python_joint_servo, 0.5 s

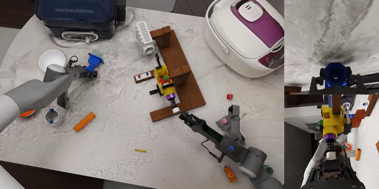R joints -11 62 -21 -112 135 31 18, 367 -89 184, 45 89 3, -2 4 -100, 33. L joints -95 54 125 -83 77 -27 -6, 541 324 29, 50 -15 -85, 29 96 0, 50. Camera 178 29 949, 30 5 -95, 16 -99 0
right.servo_j([-0.185, 1.076, -0.367, -1.960, 2.353, 0.539, 0.322])
right.gripper.move(0.033)
left.servo_j([-1.653, 0.948, 2.186, -1.452, 1.337, -0.478, -0.100])
left.gripper.move(0.050)

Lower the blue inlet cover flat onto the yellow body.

right.gripper.move(0.035)
left.servo_j([-1.705, 0.972, 2.171, -1.486, 1.312, -0.531, -0.115])
left.gripper.move(0.009)
